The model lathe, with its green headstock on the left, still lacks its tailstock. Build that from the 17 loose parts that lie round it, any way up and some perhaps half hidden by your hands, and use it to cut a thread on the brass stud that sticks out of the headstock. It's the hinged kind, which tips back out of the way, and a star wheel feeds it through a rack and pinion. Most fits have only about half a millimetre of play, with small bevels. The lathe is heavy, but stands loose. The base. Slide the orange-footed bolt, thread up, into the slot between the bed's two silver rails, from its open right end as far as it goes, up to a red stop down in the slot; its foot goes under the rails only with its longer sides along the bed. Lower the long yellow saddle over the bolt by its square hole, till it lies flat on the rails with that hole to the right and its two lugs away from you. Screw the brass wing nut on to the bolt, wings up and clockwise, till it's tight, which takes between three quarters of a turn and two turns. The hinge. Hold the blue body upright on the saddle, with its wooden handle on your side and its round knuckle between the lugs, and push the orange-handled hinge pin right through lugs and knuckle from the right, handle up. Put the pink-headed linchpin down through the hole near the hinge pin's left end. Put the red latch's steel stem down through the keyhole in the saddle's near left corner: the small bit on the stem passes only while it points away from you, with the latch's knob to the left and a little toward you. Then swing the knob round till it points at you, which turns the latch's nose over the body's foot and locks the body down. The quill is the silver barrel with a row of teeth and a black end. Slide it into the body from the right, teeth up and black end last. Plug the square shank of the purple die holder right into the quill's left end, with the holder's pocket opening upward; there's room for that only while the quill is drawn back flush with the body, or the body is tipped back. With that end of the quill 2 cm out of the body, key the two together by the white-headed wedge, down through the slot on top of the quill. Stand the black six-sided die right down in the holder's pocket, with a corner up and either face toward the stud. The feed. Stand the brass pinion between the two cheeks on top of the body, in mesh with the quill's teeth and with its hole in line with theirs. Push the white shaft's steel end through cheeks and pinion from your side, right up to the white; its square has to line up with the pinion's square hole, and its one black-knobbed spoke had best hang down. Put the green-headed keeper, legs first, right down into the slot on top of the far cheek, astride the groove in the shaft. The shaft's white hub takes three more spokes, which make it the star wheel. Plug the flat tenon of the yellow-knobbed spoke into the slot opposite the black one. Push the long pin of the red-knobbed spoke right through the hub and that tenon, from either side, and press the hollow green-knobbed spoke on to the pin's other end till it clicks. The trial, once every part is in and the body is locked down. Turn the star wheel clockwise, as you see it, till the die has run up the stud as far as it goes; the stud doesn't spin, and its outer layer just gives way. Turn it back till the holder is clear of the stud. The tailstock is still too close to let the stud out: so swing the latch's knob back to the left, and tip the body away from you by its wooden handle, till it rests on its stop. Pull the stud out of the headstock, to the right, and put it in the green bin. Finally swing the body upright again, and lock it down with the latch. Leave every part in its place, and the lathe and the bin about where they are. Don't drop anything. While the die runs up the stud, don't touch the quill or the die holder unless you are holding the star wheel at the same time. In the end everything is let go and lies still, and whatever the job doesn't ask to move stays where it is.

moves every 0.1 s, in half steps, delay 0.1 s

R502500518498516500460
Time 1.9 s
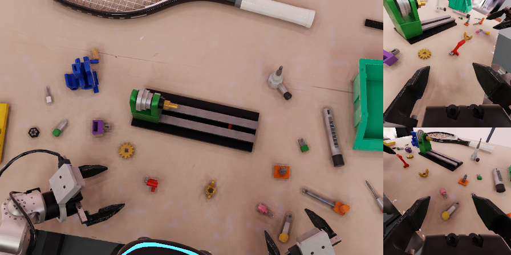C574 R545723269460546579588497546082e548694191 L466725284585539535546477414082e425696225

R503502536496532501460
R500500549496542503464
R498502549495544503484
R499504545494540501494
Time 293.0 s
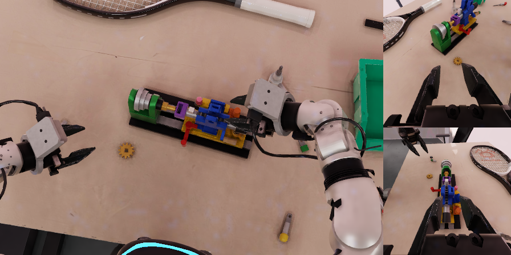C574 R518704315418552525528498596032e558668260 L452713304573551546552502415040e416659253

L418520498502454498500
L412522497502452500500
L408526500500452502500
L408528500500452502500
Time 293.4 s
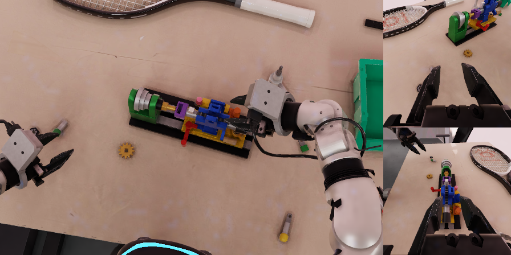C574 R518704315418552525528498596032e558668260 L440717303560549564573500431040e416658251

L435520501500468502500
L439520500498472502500
L441522500499472504500
L438526498496470503500
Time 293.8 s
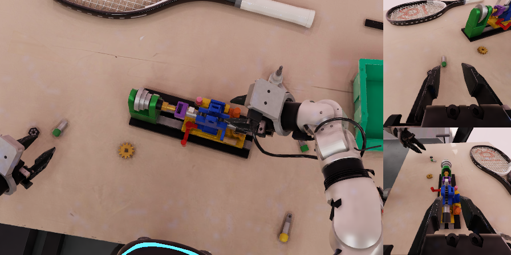C574 R518704315418552525528498596032e558668260 L431720304548548574584499446040e415660250

L454518497499478504500
L459518498497482505500
L463518499497484505500
L461520500497484505500
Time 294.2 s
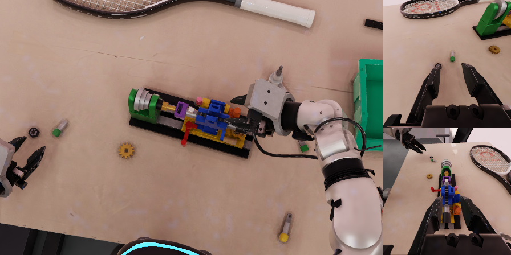C574 R518704315418552525528498596032e558668260 L427722305541547578589499454040e415662250

L465518499497486505500
L467516498497488505500
L469514498497488505500
L469514498497488505500
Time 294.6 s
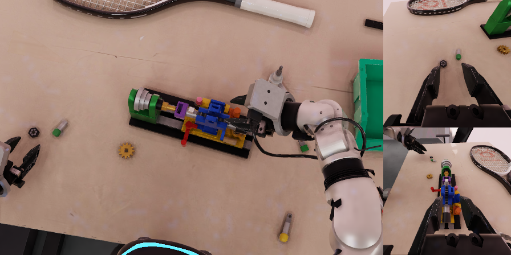C574 R518704315418552525528498596032e558668260 L423724306536547581592499460040e415665250

L471514498497488505500
L475510497497492505500
L481506496497494505500
L483504495497496505500
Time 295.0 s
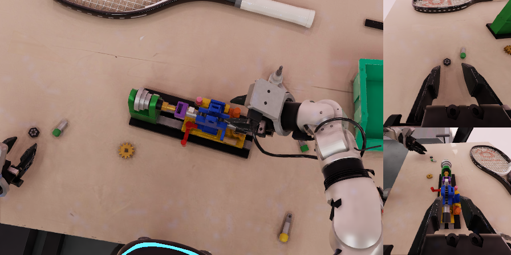C574 R518704315418552525528498596032e558668260 L421726307532547582593499464040e415666250

L487504495
L487504495
L486504493
L489504494
L491502496
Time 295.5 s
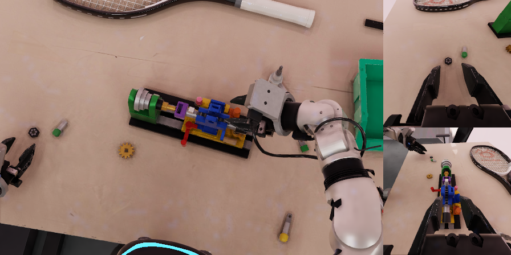C574 R518704315418552525528498596032e558668260 L420726306531548582594499465040e415666250

L494502499
L496502499
hold
hold
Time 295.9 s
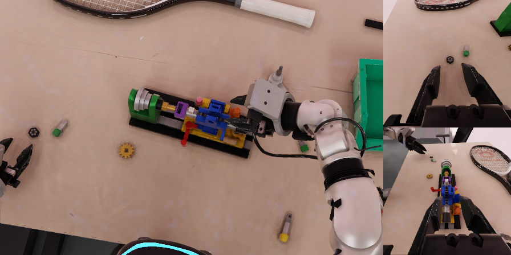C574 R518704315418552525528498596032e558668260 L419726306530549582594500465040e415666250

hold
L504512509
L508522521
L508520519
L508516519
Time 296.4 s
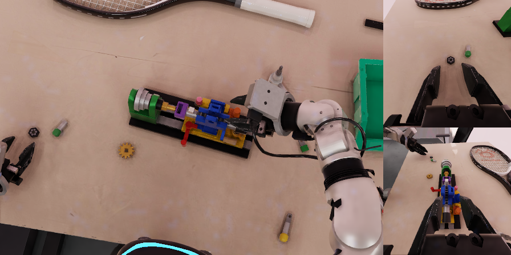C574 R518704315418552525528498596032e558668260 L420729308529549582594499467040e415669250

L506516521
L511516522502504500500
L507510515
L505506513
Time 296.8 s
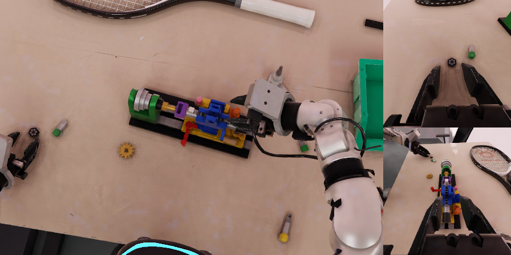C574 R518704315418552525528498596032e558668260 L420732311529549582594499467040e415672251

L507506515
L509508515
L509506515
L509506515
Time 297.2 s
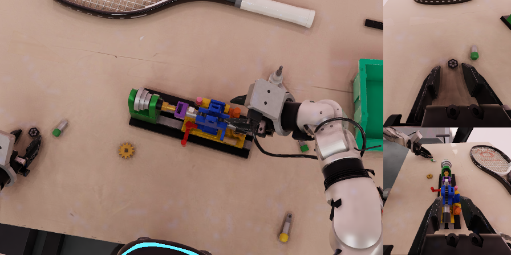C574 R518704315418552525528498596032e558668260 L421733313529549582594500467040e416675252

L509506513
L506502509
L505498505
L505498505502502498460
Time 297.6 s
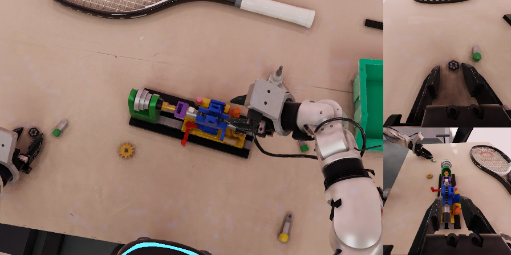C574 R518704315418552525528498596032e558668260 L421734314529549582594500467040e416676252

L507498505502502498460
L505498505502502500474
L505498503500502500482
L503498504500502500482
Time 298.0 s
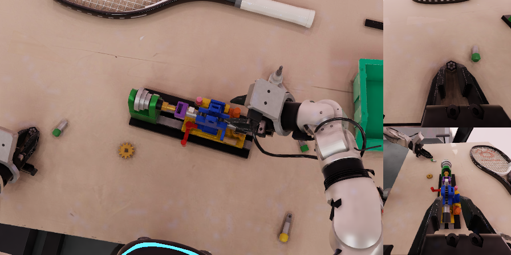C574 R518704315418552525528498596032e558668260 L422734314531549582594499465019e416676252

L502498502502500500482
hold
hold
hold
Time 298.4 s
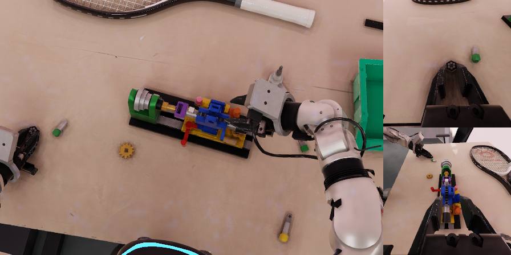C574 R518704315418552525528498596032e558668260 L422734315530548582594499466019e416676252

hold
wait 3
R494498491516494497491 L500488498498500500490
R489496484529488494491 L499476494
R483498475539484492494 L498458492
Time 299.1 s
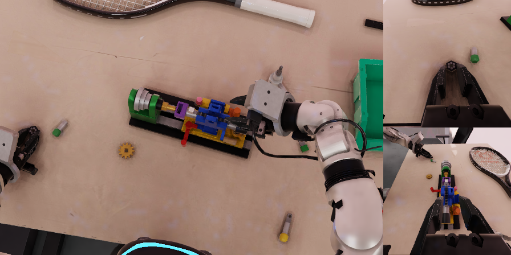C574 R518704315418551527527494596027e559668259 L422733314531548582594500465019e416675252

R480500473541482492500 L498446492
R480500473541482492500 L527448494498510492490
R481498475539482492500 L560460492498522488490
R486500480527486494500 L558478492498522488490
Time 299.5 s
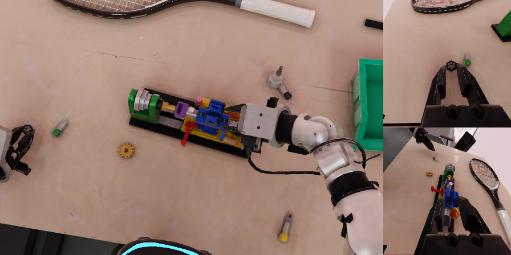C574 R515703311418549531517469594024e563667255 L424725313534549580592499461019e415666251

R488502482527488494500 L559482490496524493490
R488502482529488492500 L569480486496530493490
R490502482525488493500 L563480487496526493490
R488502480527488494500 L565482487496528493490
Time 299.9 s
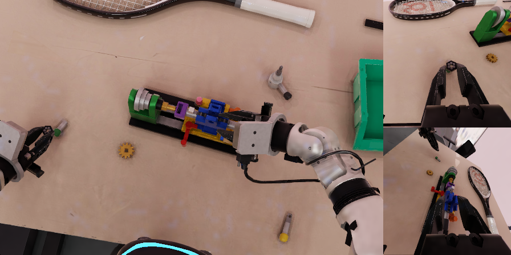C574 R513703308418546533508451587024e564667253 L436721311550548572584492447019e415663252

R488502480529488494500 L571480488496532493490
R488502482525488495500 L561482490499528494490
R486500480527486494500 L565482487496528493490
R488502480529486494500 L570480484496530491490
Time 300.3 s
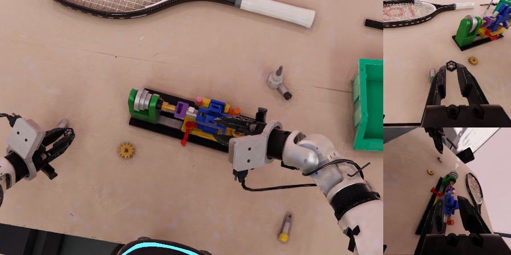C574 R512702306417543535502439579024e565667252 L445718309562546564575488435019e416662253

R488502480525488495500 L565480487496528493490
R488500480527488494500 L565480487496528493490
R486496480529488494500 L573478485496530493490
R488498482525488495500e507514486 L565480487496528493490
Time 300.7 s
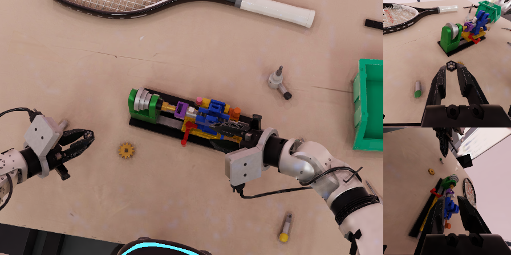C574 R510703304416541536494427568024e566668251 L456715307573544552563484424019e416662254

R486498482527488494500e505514487 L566482485496528493490
R486494482532488496500 L572480483496532491490
R485492485530488496500 L564480485498528490490
R488496482527488494500 L564480485496528493490e504528511
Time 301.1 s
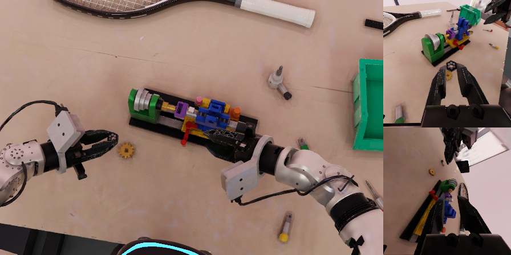C574 R508702301415537537486416552024e567669249 L470711304585540535546479414019e417665256

R486496480529486494500 L571476486496530491490
R488498480525488495500 L565474489498528492490
R488500482526490497500 L560474492501526494490
R491498484526490497500 L557478489499526494490
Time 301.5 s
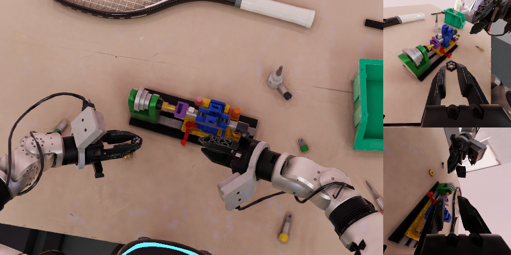C574 R505701298413534536480409537024e568670248 L480709302591537521532475408019e418670259

R491498485525490495500 L559478488498526492490
R494498489518492496500 L539484492499518494490
R496500493510496498500 L531490494499514496490
R499502494 L527490494499512496490
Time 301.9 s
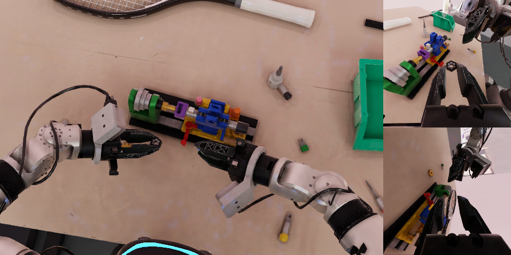C574 R504701297412532536477406526024e568670247 L487706301594533510520473406019e420673263

R499502496 L527488494499512496490
L524488495500510498490
L522488496500510498490
L520490496499508496490
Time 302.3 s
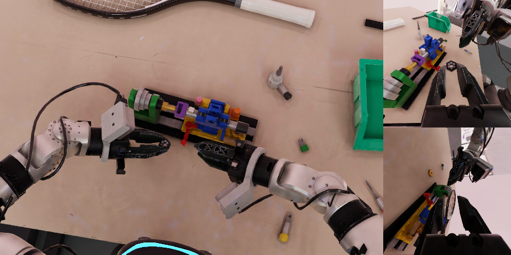C574 R504701296412531536476406524024e568670247 L491705300595532505514472405019e422674265

L520490496501508496490
L520488496501508496490
L516488497502508498490
L510490498
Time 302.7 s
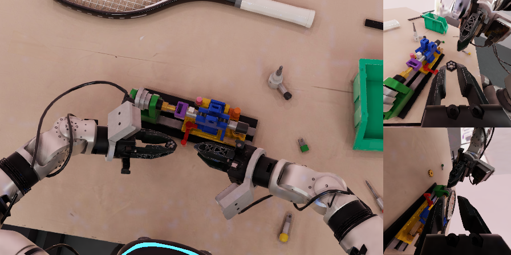C574 R504701296412531536477406524024e568670247 L494705299595530500509472405019e423676266

L506492501
L506492501
L506490501
L504492499
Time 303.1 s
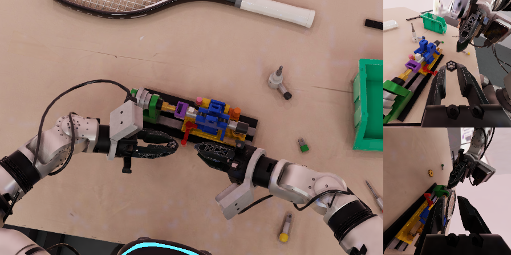C574 R504701296412531536477406524024e568670247 L494704299595530499509472405019e424676267

L502494500
L502496500
L502496500
hold
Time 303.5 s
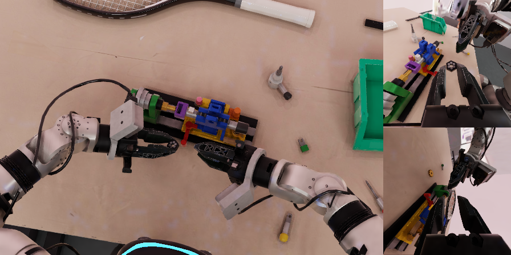C574 R504701296412531536477406524024e568670247 L495704299595530499508472404019e424676267

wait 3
R485504505
R473508509
R469510510
R475510507
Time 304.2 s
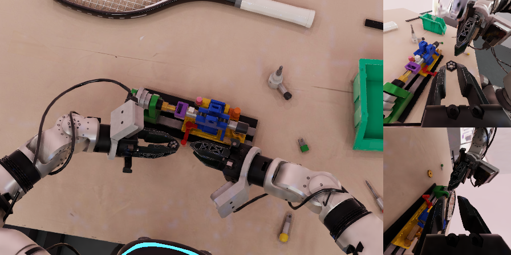C574 R502702297412531536477406525024e567671248 L495704299595530499508472404019e424676267

R479510506
R481510506
R483508506
R485508505500500500500
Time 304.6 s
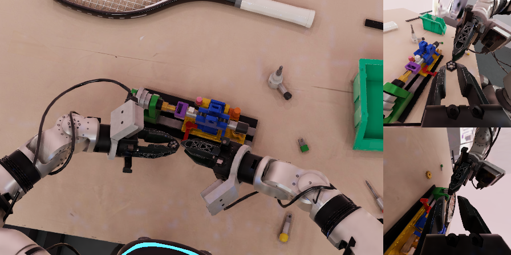C574 R498703298412530536478406525024e566673250 L495704299595530499508472404019e424676267

R485506507
R485506507
R491506504
R495504503
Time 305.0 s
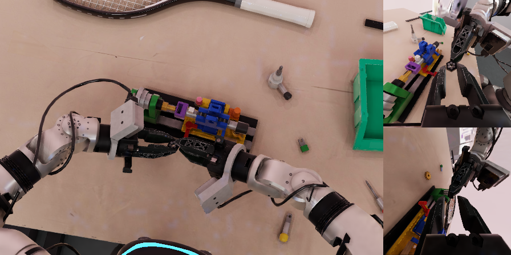C574 R496704299412530537478406525024e564674252 L495704299595530499508472404019e424676267

R498502500502500498476
R498502500502498500476
R498502498500498500489
R498502498500498498494
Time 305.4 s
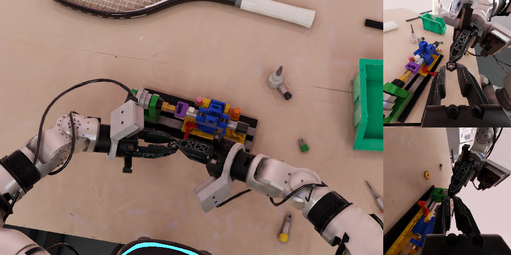C574 R496704299412529537479405524007e564674252 L495704299595530499508472404019e424676267

R498502498500498498494
R498502498500498498494
R498502498
hold
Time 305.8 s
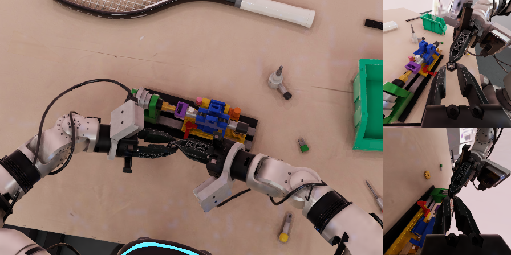C574 R496704299412530537478405524007e564674252 L495704299595530499508472404019e424676267

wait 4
L502498498
L502498498500500500514
L502498498500500500511
L502498498500500500509
R503494505
R503494505
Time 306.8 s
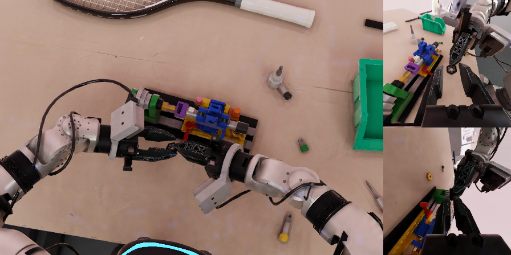C574 R495705299412531535476406525007e564675252 L495703299595530499507473404029e424675267

R503496504
R503496504 L490498500
L480494502
L464488501
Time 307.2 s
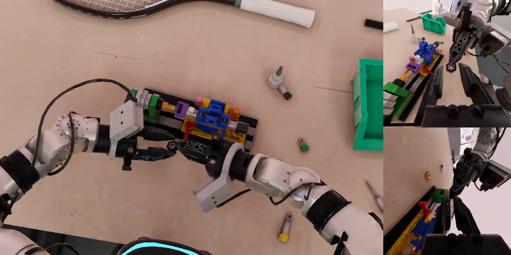C574 R495705299412530536477406524007e564674252 L494703299595531499508473404029e423675266

L453486501
L450490506505494493500
L453494509510488488500
R500502508501502484494 L458500515519480482500
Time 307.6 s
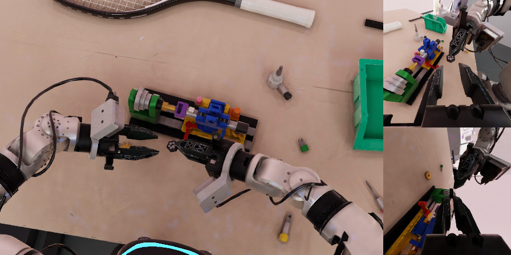C574 R495704299412530536477406524007e564674252 L486702299595530501509473404029e421672263

R500504518502504469494 L461502520525476481500
R499504525503504456494 L464504524528474478500
R499508525503506454494 L460504524529472480500
R498510521501504455494 L460508522529472480500
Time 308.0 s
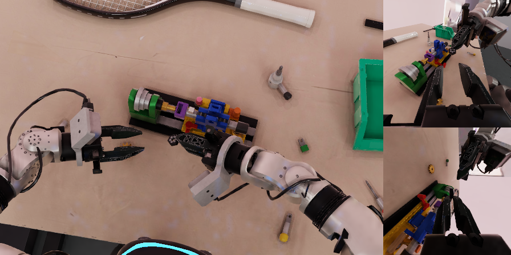C574 R496704302420545539461411522007e563671254 L480703301597518517520482404029e418674258

R500510520501506455494 L459510520529474482500
R503510524501506453494 L461510520527474482500
R503510524501506453494 L459512518527474482500
R503510524503504453494 L471510510518482490500
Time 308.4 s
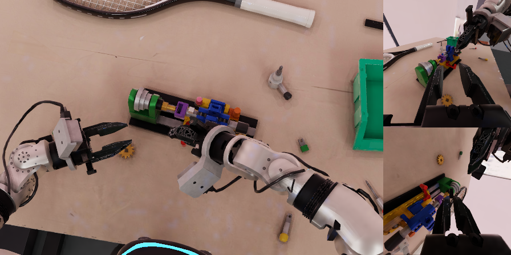C574 R495705306435564541439424522007e559666259 L473705305594501535535493406029e418679255

R506510527503506453494 L484508503510492498500
R508508529504508450494 L493506497
R508506531504508450494 L497508496
R511506533506508450494e449486529 L497508496
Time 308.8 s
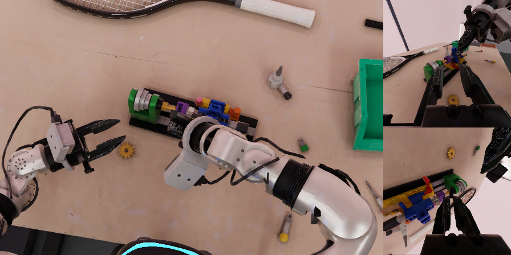C574 R494706309458580542419446522007e551662265 L471705307591495540540497409029e419683253

R513506534507508452494e446488527 L497508496
R511502535507508452494 L499508496
R511494536509506451494 L499506496
R513500534506506450494 L499506496
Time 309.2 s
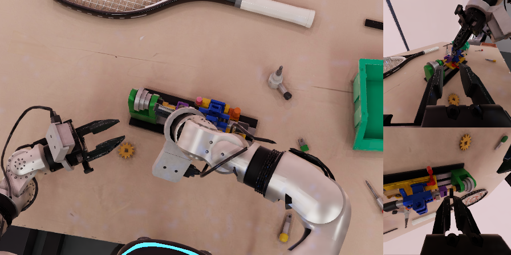C574 R494707313479587544409466523007e542659270 L471705307591495540540498408029e419683253

R515500536508508449494 L499504496
R515500536508508449494
R517498535509508453494
R518496529507508466494
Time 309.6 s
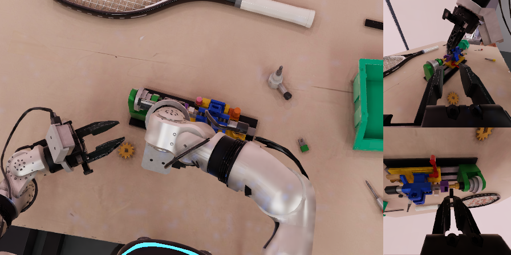C574 R493708317507588547403495523007e530657272 L470706306592496540540498408029e419683253

R518498521506506480494
R517504515506504489494
R513508512505502493494
R510512510505502493494
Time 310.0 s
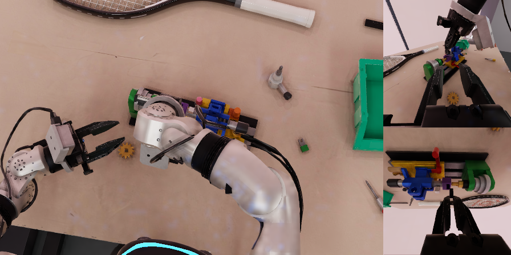C574 R494708319513587547403501525007e525658272 L470706306592496540540498408029e419683253

R510506510503502495494
R510502510505502495494
R510498510505502495494
R510498508505502495494
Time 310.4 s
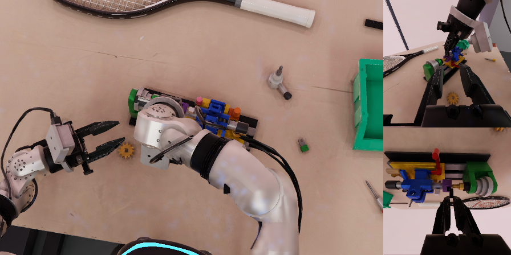C574 R495710319514587547403502525007e525659272 L470706306592496540540498408029e419683253

R510498508
R507498507
R507498507
R505496505
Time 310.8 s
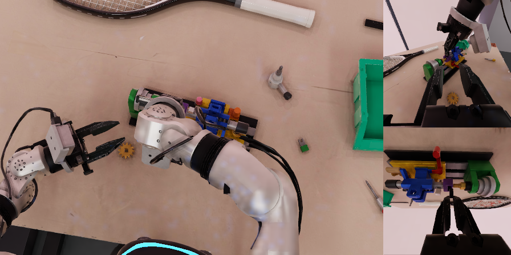C574 R495710319515586548403502526007e525659272 L470706306592496540540498408029e419683253

R503498504
hold
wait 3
R500502502495502503494
R503506504489504506494
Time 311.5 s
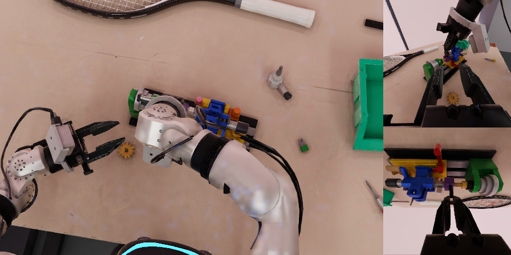C574 R496710320516586549404503526007e525659272 L470706306592496540540498408029e419683253

R502506502491504506494
R499504496493502505494
R497508495495500505494
R497512495
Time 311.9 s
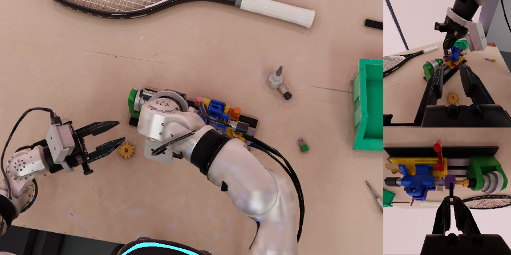C574 R497710321516587547404503528007e524659272 L470706306592496540540498408029e419683253

R499514494
R499512496
R499510496
R499508496
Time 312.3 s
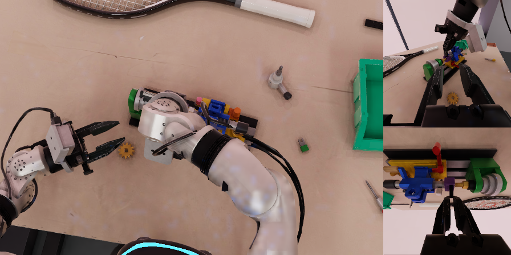C574 R496711321515588546404502528007e524660272 L470706306592496540540498408029e419683253

R499508496
R499508496
R501506494
R499504496
R500502498
